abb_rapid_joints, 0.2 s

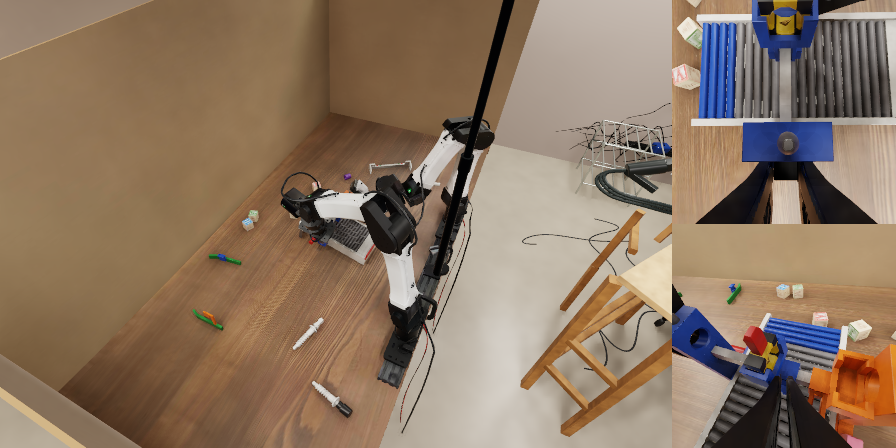R joints 43 87 26 37 23 14, 330 -33 131, 88 29 -37, 28 -96 -7, 6. L joints -14 105 77 -48 27 79, 359 82 120, 11 -51 -85, -98 7 -17, 16. Camera -65 832 1046, 31 -62 -72, -90 -44 0
T_ROB_R: MoveAbsJ [43.0,86.9,26.4,36.6,23.0,14.2], vmax, fine, tool0;
T_ROB_R: g_MoveTo 5.5;
T_ROB_L: MoveAbsJ [-14.0,104.6,77.1,-47.7,27.2,79.4], vmax, fine, tool0;
T_ROB_L: g_MoveTo 16.0;

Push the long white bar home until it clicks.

T_ROB_R: MoveAbsJ [45.5,88.2,27.5,36.2,25.5,15.9], vmax, fine, tool0;
T_ROB_R: g_MoveTo 4.6;
T_ROB_L: MoveAbsJ [-16.3,104.5,78.4,-47.3,31.1,79.7], vmax, fine, tool0;
T_ROB_L: g_MoveTo 0.0;
